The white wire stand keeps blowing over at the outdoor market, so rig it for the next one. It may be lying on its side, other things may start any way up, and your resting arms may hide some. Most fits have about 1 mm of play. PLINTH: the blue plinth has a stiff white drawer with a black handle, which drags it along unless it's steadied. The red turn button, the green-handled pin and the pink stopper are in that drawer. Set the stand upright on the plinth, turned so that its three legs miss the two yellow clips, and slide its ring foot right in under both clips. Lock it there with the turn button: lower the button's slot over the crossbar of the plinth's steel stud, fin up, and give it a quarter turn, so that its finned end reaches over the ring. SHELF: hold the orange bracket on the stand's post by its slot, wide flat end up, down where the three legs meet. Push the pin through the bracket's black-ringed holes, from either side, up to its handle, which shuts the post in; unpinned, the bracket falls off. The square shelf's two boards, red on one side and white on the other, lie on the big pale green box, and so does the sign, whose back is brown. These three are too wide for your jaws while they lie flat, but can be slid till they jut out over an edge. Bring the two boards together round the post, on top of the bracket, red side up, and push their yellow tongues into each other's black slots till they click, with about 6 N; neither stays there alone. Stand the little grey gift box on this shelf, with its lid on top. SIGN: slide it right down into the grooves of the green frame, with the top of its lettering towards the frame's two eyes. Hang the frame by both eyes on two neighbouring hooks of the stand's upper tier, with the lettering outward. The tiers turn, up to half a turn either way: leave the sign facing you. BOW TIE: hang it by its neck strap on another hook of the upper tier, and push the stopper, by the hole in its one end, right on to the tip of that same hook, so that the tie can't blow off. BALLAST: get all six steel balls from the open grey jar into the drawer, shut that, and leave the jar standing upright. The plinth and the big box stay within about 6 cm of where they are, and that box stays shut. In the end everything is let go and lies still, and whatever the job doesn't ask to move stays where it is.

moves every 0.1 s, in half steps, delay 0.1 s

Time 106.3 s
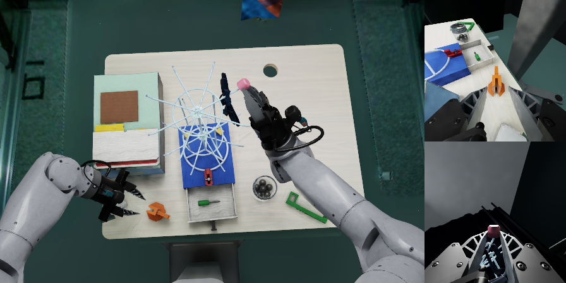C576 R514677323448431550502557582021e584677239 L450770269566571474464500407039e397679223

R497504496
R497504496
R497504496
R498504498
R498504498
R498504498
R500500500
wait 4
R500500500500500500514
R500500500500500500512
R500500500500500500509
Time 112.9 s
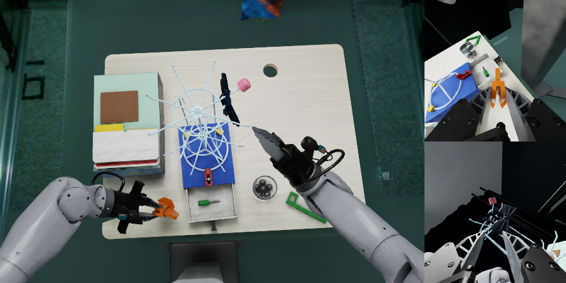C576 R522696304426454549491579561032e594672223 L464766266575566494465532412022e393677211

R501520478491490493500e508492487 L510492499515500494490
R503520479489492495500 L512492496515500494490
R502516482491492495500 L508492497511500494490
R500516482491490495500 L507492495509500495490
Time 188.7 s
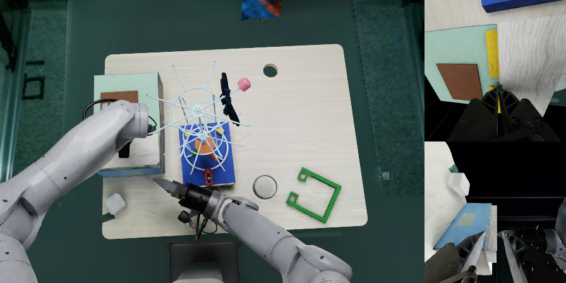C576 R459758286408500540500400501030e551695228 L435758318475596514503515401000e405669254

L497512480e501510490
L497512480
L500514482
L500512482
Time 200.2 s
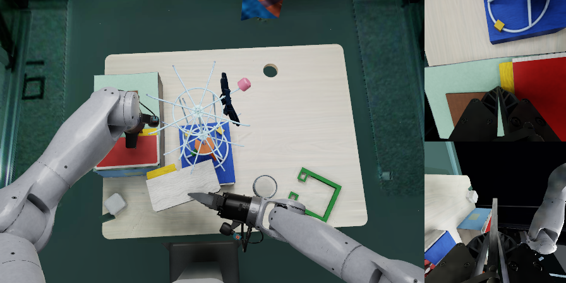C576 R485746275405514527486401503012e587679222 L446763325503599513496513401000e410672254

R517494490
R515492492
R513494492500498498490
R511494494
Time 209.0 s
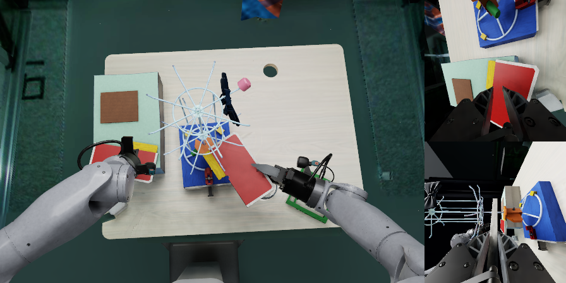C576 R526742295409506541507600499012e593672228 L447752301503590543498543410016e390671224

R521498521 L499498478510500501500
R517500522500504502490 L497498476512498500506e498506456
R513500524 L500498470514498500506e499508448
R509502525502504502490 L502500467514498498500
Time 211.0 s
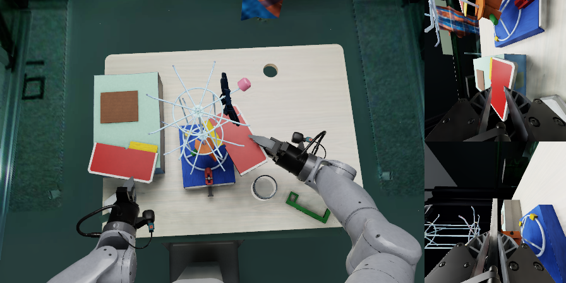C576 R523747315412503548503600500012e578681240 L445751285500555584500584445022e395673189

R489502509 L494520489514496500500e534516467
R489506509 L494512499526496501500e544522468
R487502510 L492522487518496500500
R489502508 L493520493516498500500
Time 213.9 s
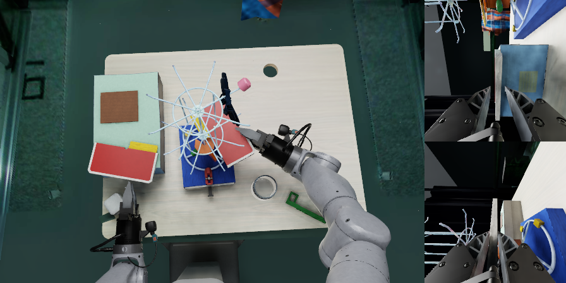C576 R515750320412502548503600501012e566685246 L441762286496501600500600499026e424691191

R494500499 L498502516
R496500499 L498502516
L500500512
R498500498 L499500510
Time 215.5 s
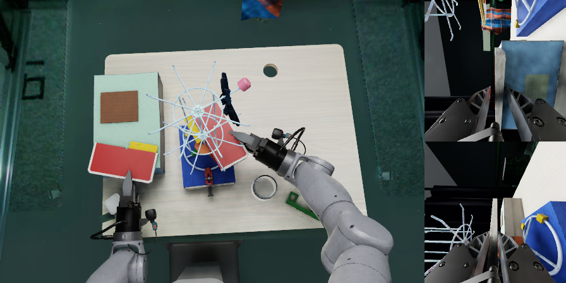C576 R511750318412502548502600501012e567685243 L440762293496501600500600500026e424692195

Re490504501 L500500500502500500473
L500500500502500500473
L500502500500500500488
L500500502500500500489
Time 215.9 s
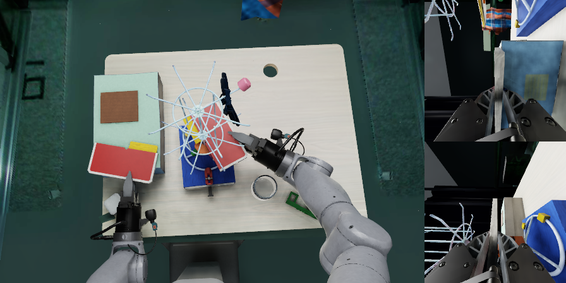C576 R510750318412501548502600501012e567686243 L440762293496500600500600500012e424692195

L500500502500500500489
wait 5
L505480493500504500490
L508460485500506500490
L522464485500516500490
L539478493500526500490
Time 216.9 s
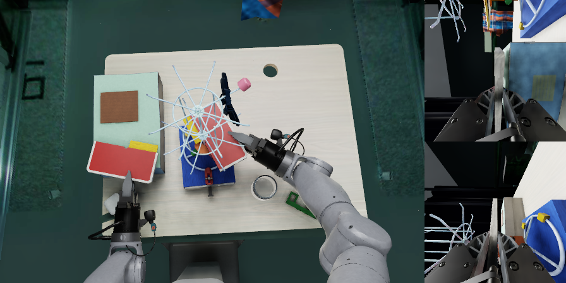C576 R510750318412501548501600501012e567686243 L443756292502500600500600500012e419690193

L544480500502532500490
L547480504502534500490
L547482508502536500490
L549482506502536500490
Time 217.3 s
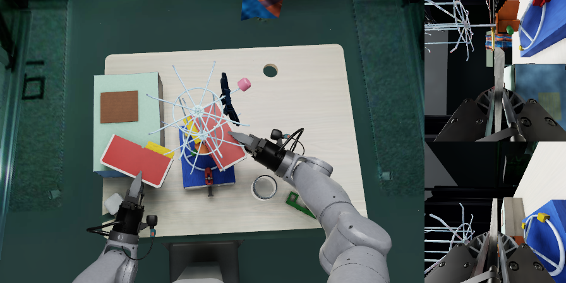C576 R510750318412501548501600501012e567686243 L451754292523500597501600500012e413688194

L547486506502534500490
L549488508502534500490
L547492508500536500490
L543496508500536500490
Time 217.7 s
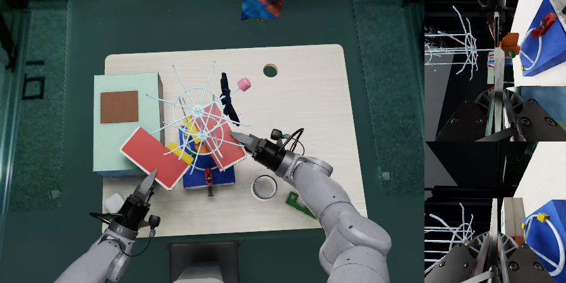C576 R510750318412501548501600501012e567686243 L463751294550499587502600500012e408686200

L523498505502520500490
L521498505502516500490
L531502502500522500490
L529498506502520500490
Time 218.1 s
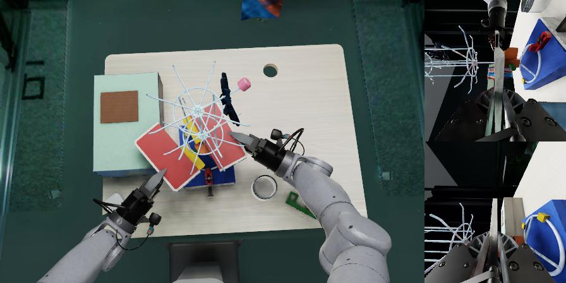C576 R510750318412501548501600501012e567686243 L469751294562499579502600500012e406686205

L515498504500510500490
L514500502500510500490
L516500500500512500490
L513498504502510500490
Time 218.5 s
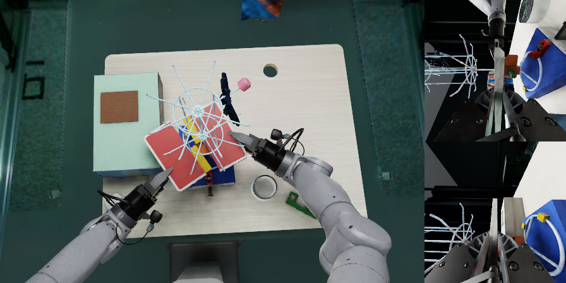C576 R510750318412501548501600501012e567686243 L473751295570499572501600500012e406687209

L514500500500510500490
L514500500500508498490
L512500500500508498490
L512500500500508500490
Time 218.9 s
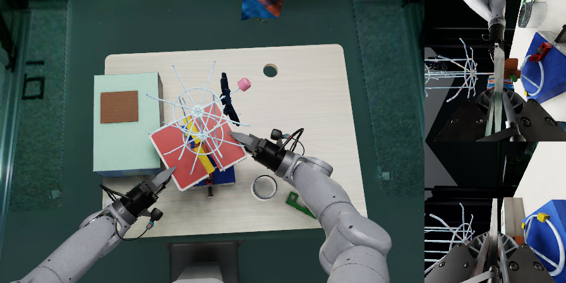C576 R510750318412501548501600501012e567686243 L475751295574499568502600500012e407687212

L510498503502506500490
L506498501
hold
hold
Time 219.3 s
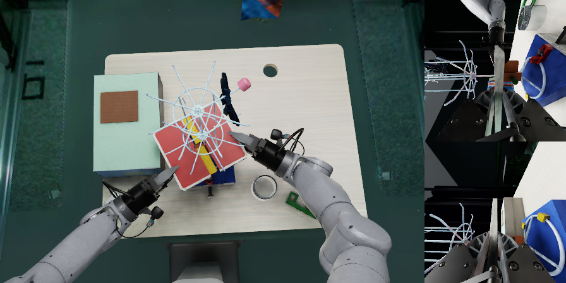C576 R510750318412501548501600501012e567686243 L476751296576498565502600501012e407687214

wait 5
L504500501
L507502505502502500490
L511502509
L513500508
L511500505
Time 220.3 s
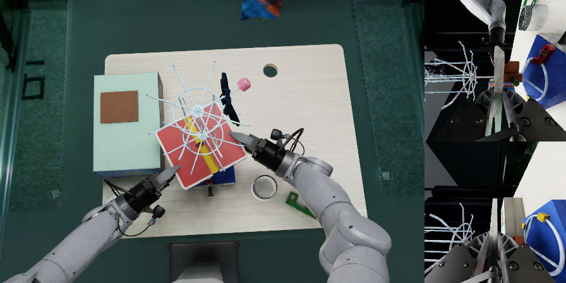C576 R510750318412501548501600501012e567686243 L478751297577497564502600501012e409688215

L511500505
L511500507
L511500505
L508500503
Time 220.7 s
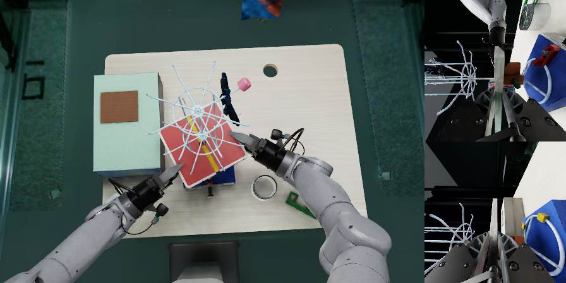C576 R510750318412501548502600501012e567686243 L480751298577497564502600501012e410688215

L509500505
L511500505
L511500505
L511500505
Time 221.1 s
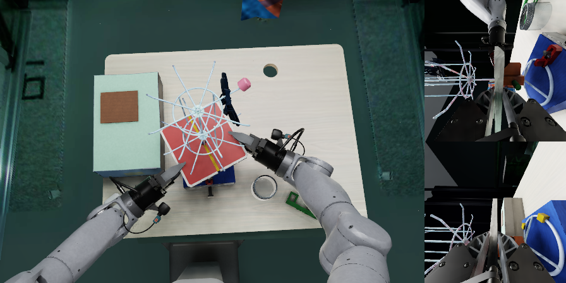C576 R510750318412501548502600501012e567686243 L481751299576497564502600501012e410689216

R496500499 L511498507
R492500497 L511498507
R491500495 L509498505
R491500493 L511498505
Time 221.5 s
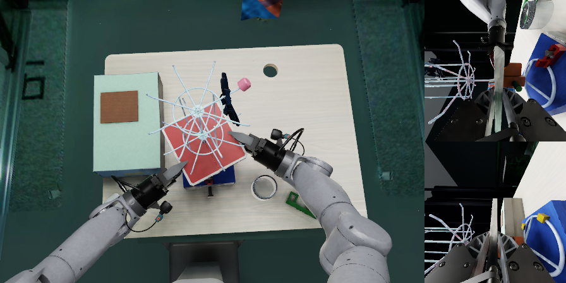C576 R510750318413501549502600501012e567686243 L482751299576498564502600501012e411689216

R487500492 L515498504
R485500490 L515498506
R483500490 L513496504
R500500500500500500490 L500500500
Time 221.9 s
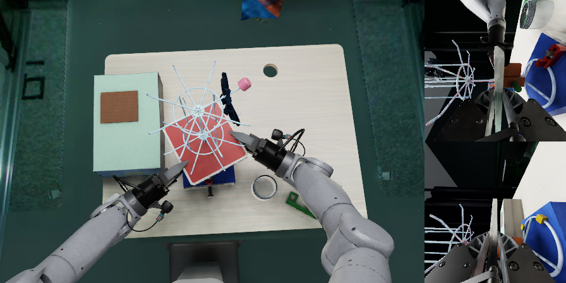C576 R511750318413502550503600501012e568686242 L483752300576498565502600501012e412689217

hold
hold
hold
hold
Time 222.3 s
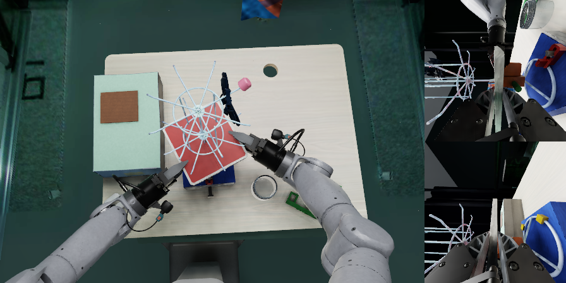C576 R510750318413502550503600501012e568686242 L483752300576498564502600501012e412689217

R500500500500500500522 L502500500500500500522
R500500500500500500522 L502500500500500500522
R500500500500500500516 L500500500500500500516
hold
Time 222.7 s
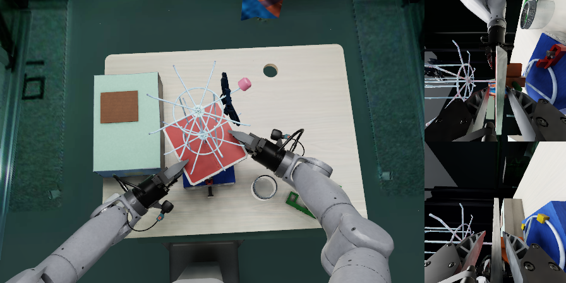C576 R510750318413501549502600501033e568686242 L483751300577497564502600501032e412689217

hold
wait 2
R506502499 L489502491
R508502497 L480502484498498500500
R508500497 L475504479
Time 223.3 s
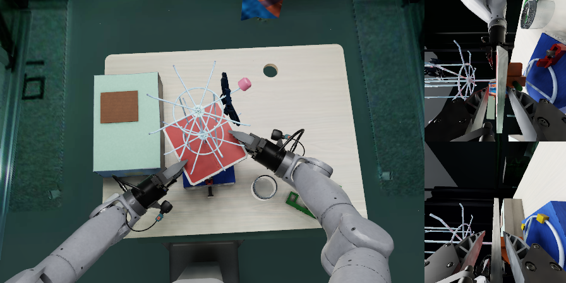C576 R511750318413501549502600501033e568686242 L481751299577497564502600501033e411689216

R507500495 L475504479496498501500
R508500497 L473504481
R508500497 L473504481
R508500497 L473502481498500498500
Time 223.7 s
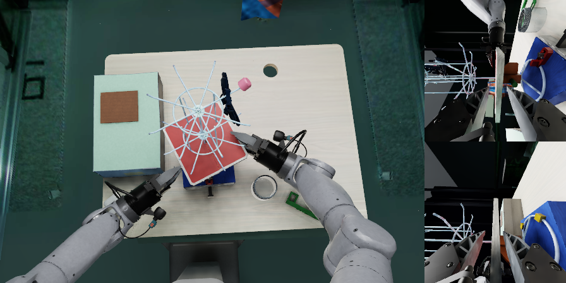C576 R512750317413502549503600501033e569685242 L477752295576498565502600500033e407687213

R506500497 L476502483
R509500495 L476506485490496497500
R511500492 L472508486483494494500
R513500492 L472506484483496494500
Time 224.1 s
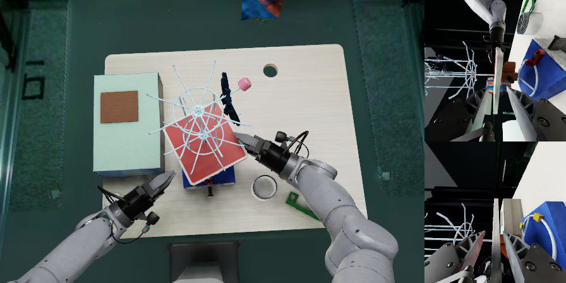C576 R514750316413502549503600501033e570685241 L472752292575500566506600493033e405686211

R513500494 L472508486483496494500
R509500495 L479504491489496495500
R509502495 L478506489487496496507
R511500492 L474506487483496494507
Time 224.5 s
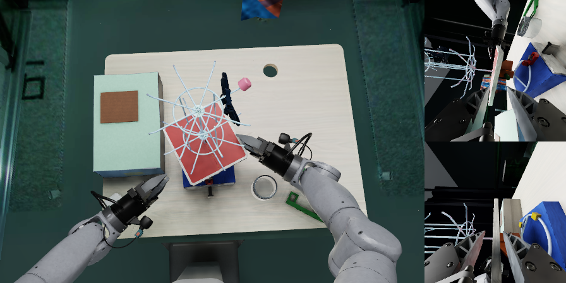C576 R515750315413501549502600501033e571685240 L468753290574503567509598485034e402684208

R515500492 L472508486481496494500
R515500492 L474506487483496494500
R511500494 L474506487483496494505
R509500493 L472508488481496492505
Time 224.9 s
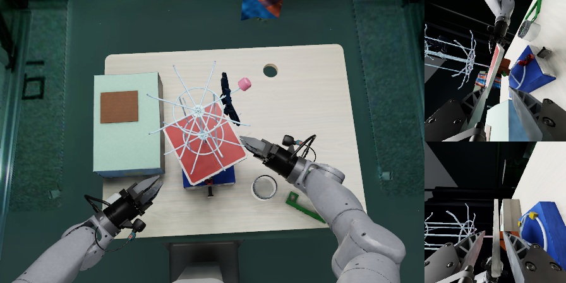C576 R518750314413502550503600501033e572685240 L463754287572508568515595473040e399681206

R509500493 L472508486481494492500
R509500495 L474506487483494494500
R509500495 L474506485483496494505
R509500493 L472506486483496494505
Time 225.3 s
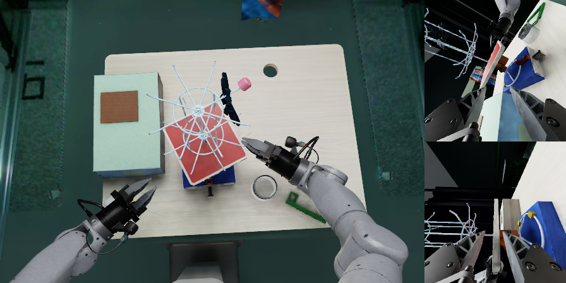C576 R520750313413501550502600501033e574684239 L458756285571514569522589460046e395678204

R511500492 L472508486483496494500
R509500495 L474506487483496494500
R509500495 L474506487483496494505
R511502494 L474506485481496492505
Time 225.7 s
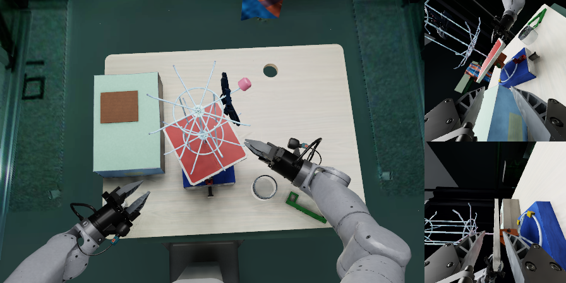C576 R522750312413501549502600501033e574684238 L453757282569519569528582450050e393675202

R511502492 L472508486481496492500
R511502494 L474506487483496494500
R511500494 L474506487483496494505
R511500494 L474506485483496492505
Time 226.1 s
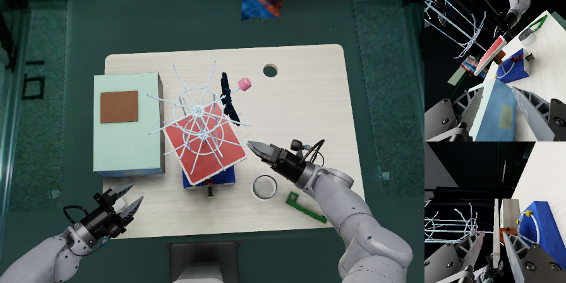C576 R524750311413501549502600501033e575684238 L448758280569524569533574441054e390672202

R511500492 L472506486481496494500
R509500493 L474506485483496494500
R505500495 L474506485483496494500
R502500500 L472510486481496494500
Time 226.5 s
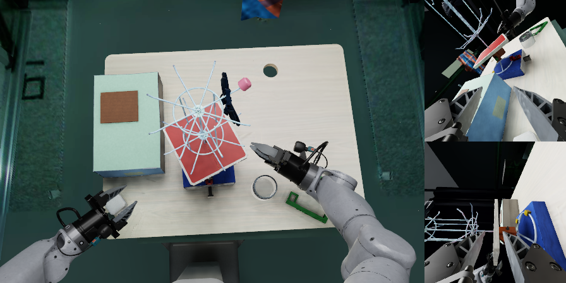C576 R526750309413502550503600501033e576683237 L443759278568529567539564433057e388669201

R500500500 L474508483481496494500
L478510483483496494500
L478512483483498492500
L474516485481498494500
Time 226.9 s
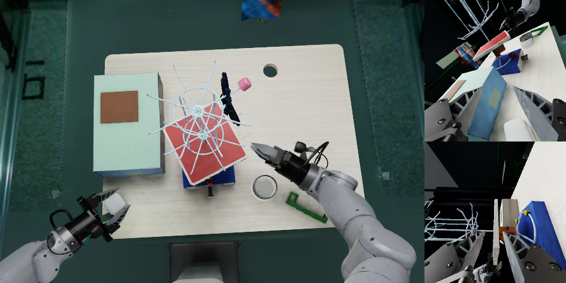C576 R526750309413502549503600501033e576683237 L439761275568534565544552427057e386667202

L472514489483496496500
L474512489483496494500
L476518487483496494500
L475520491485496494500
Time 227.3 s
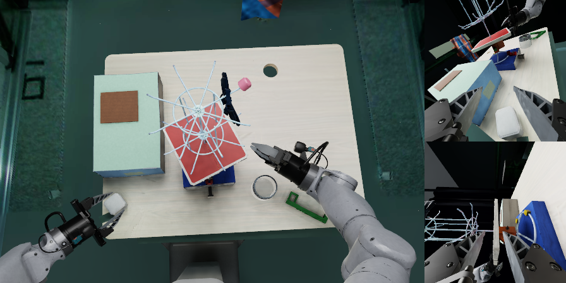C576 R526750309413502549503600501033e576683237 L433764272568539562549539422057e385666203

L476520489483496494500
L479520491483496494500
L485514494490498497500
L485518496490498497500
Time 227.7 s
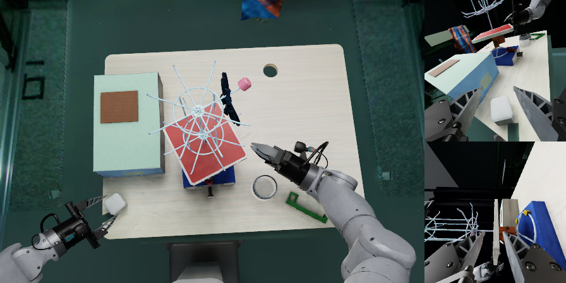C576 R526750309413502549503600501033e576683237 L430767270568543560552529420057e385666204

L485522494487498496500
L483524494487498496500
L485520494489496495500
L487518496491496495500e514516496
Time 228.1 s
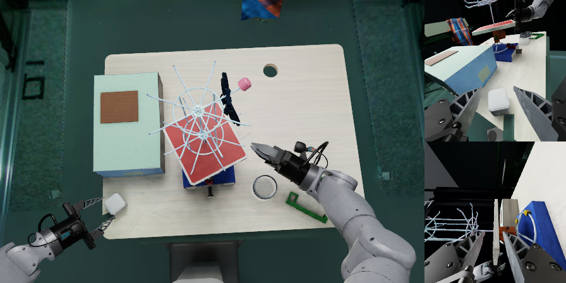C576 R526750309413502549503600501033e576683237 L426772269569546557555519419057e386668205

L489518495492498497500e513516494
L490514499494496499500
L489514495494498499510
L491514495492498497510
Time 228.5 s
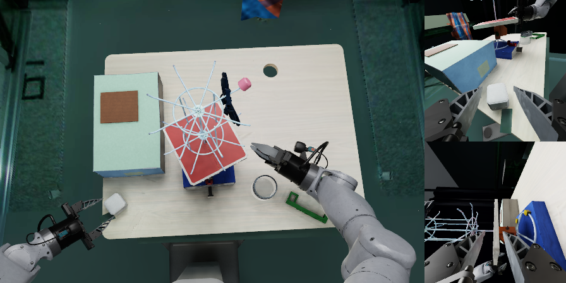C576 R526750309413502549503600501033e576683237 L425774268569547555556514418060e388671205

L492512499494498497505
L494512497494498499500
L494510497
L494510499496498499500
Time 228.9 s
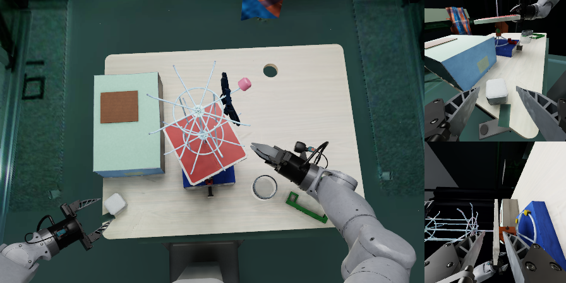C576 R526750309413502549503600501033e576683237 L423777267569548554557509418067e389672206

L494510499496498497500e513514494
L496508499496498499500e513514492
L492508499496496499500
L495510495494498499500
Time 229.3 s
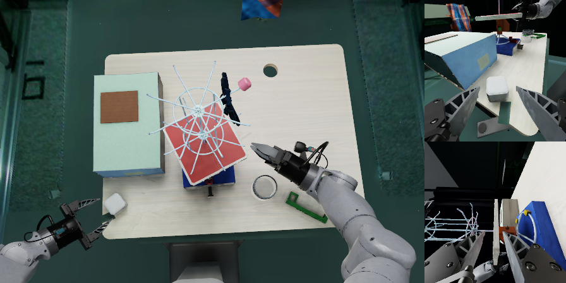C576 R526750309413502549503600501033e576683237 L422778267569549553558506419067e391674206

L494510499496498499500
L494508501496500499500
L494508499496498499500
L494508499496498499500
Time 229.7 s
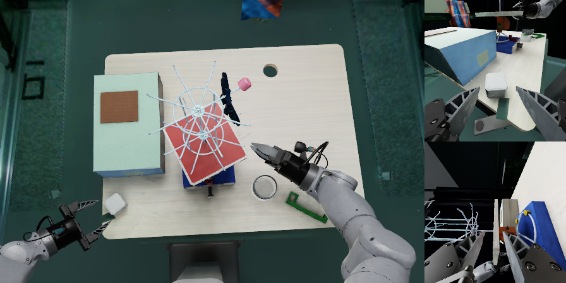C576 R526750309413502549503600501033e576683237 L421780267570550552558503419067e393676207

L496510497496498499500
Re497506492 L496506501
Re497506492
Le507506493
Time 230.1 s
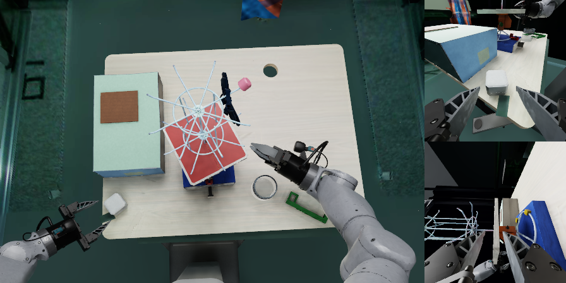C576 R526750309413502549503600502033e576684237 L421781266570550551559501419067e394677207

Le507506493
hold
L497502496
L499502496
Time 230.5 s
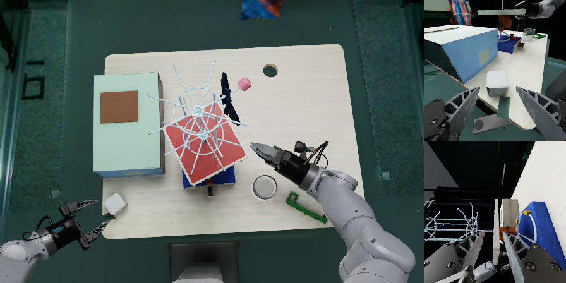C576 R526750309413501549503600502033e576684236 L421781267570550552559501419067e394677207

hold
hold
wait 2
L511512509498498498500
L520522516498494498500
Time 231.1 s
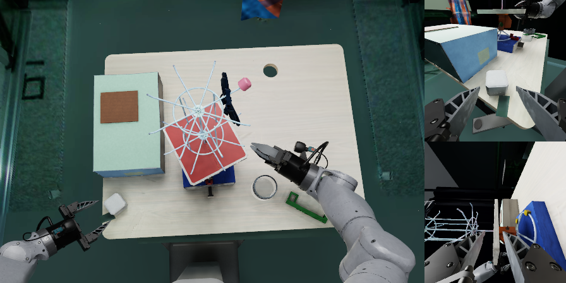C576 R526750309413502549503600501033e576684236 L421782266569550551559500419067e395678207

L525522521500494498500
L520518514500496500500
L514512512
L511510509
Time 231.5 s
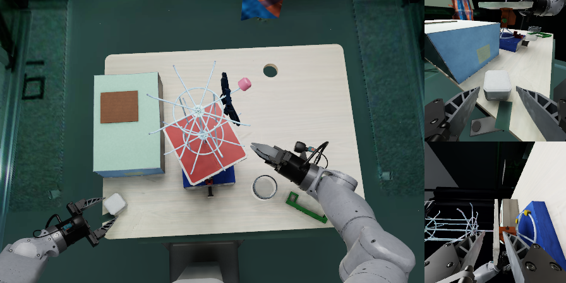C576 R526750309413502549503600501033e576684236 L425786270568550554562500422067e399681209

L511508509
L511506509
L509506509
L507506509e514510500
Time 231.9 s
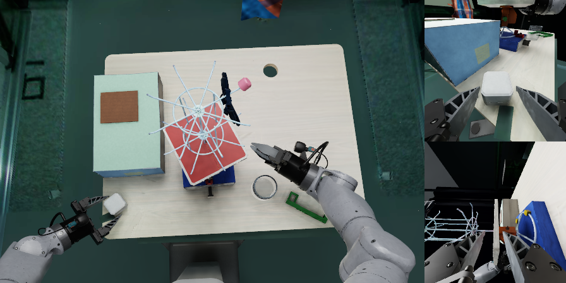C576 R526750309413502549503600501033e576684236 L427787271568550554562500422067e401683210

L507506507e514510498
L505504509
L504506501498498500460
L501502504500498500460
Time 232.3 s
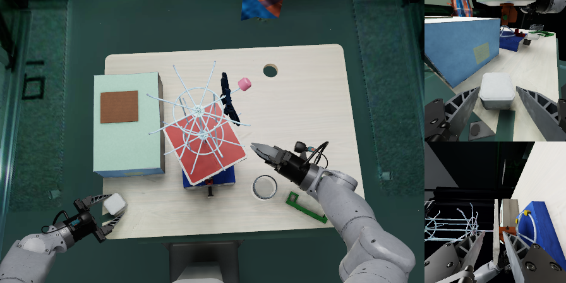C576 R526750309413502549503600501033e576684236 L428788272568550554562499422060e403684210

L500498502502500500460
L500500502500500500460
L500500502500500500460
L500498502500500500460
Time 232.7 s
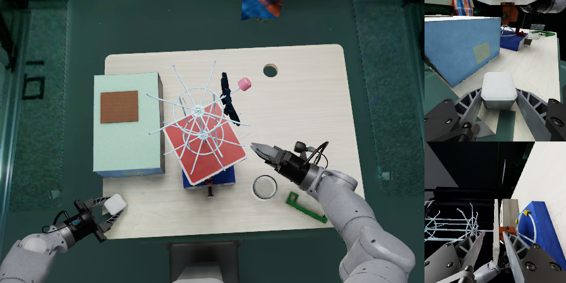C576 R526750309413502549503600501033e576684236 L428788272567551554563499422049e403684210

hold
hold
hold
hold
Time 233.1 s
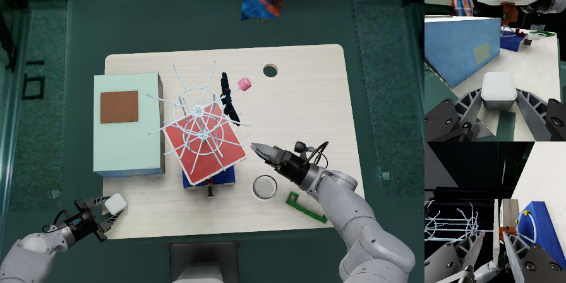C576 R526750309413502549503600501033e576684236 L429788272567551554563499422049e401682208

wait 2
L502468500
L504434501
L523430503502496498490
L541442509502492498490
L568438513502490498490
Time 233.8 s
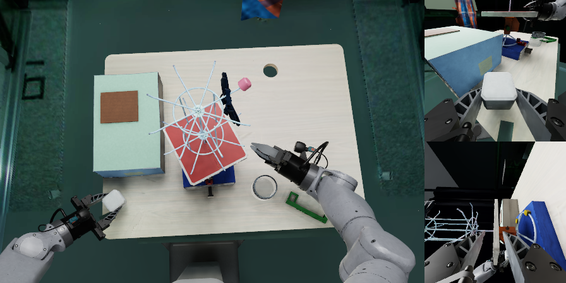C576 R526750309413502549503600501033e576684236 L431778274565551557566500425049e393676201

L580430522502486498490
L588426523501486496490
L587426521501486496490
L586426523501484496490e508496467
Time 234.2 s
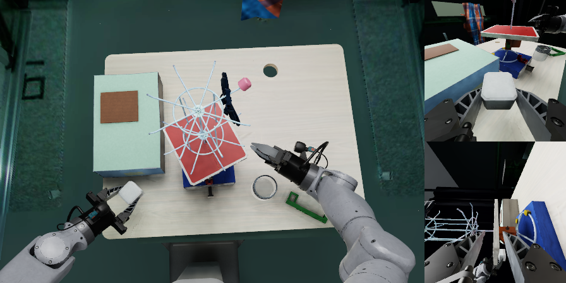C576 R526750309413502549503600501033e576684236 L446764279558550564574500433049e389670195

L588426525501484496490e516506468
L586426527501484496490
L586428527501486496490
L578448528503490496490
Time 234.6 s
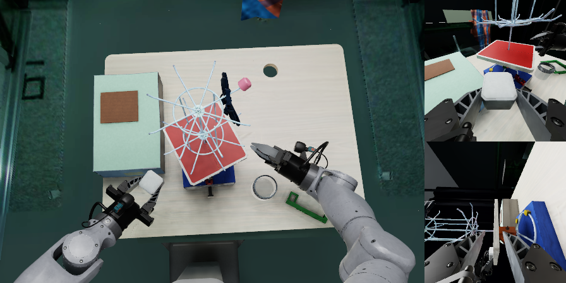C576 R526750309413502549503600501033e576684236 L462750285550550571582500442049e392670190

L572466525501494496490
L554478525
L546482526
L537492523e531528504
